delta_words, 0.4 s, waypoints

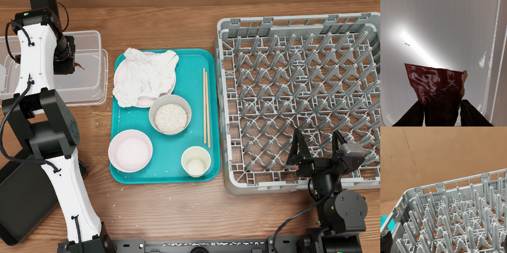R 282 708 221, -3 6 100, 97 24 2, 93. L -359 832 470, -16 98 13, -4 -13 99, 30. Camera 914, -1 95 33, 100 1 0

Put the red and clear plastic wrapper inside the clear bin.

R right 0 L left 6 down 33 away 5 tipnear 2 ccw 2 close 7
